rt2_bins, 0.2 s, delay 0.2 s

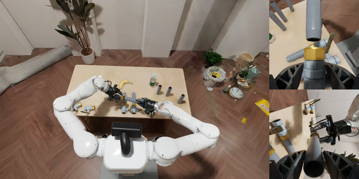R 411 -49 214, 34 89 -31, 11 29 95, 33. L 466 101 161, -5 -65 -75, -94 29 -19, 40. Camera -153 -35 1273, 54 1 -84, 6 -100 2

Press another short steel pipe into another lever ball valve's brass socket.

0 129 132 127 128 128 128 199 128 128 128 128 128 128 184
